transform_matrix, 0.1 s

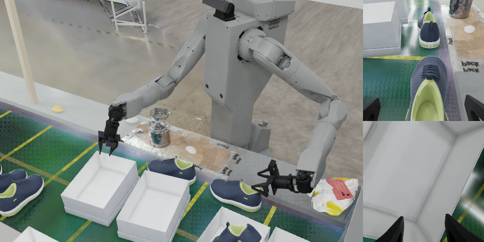R 770 10 195, 37 5 -93, 86 -39 32, 43. L 264 498 141, 47 -82 -32, -87 -50 0, 89. Camera 1258 1398 1351, -45 -69 -56, -84 55 0
right matrix: 0.347 0.861 0.373 0.770 0.918 -0.393 0.053 0.010 0.192 0.324 -0.926 0.195; gripper: 0.043
left matrix: 0.165 -0.866 0.473 0.264 -0.277 -0.501 -0.820 0.498 0.947 0.005 -0.322 0.141; gripper: 0.089

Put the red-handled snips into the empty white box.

done
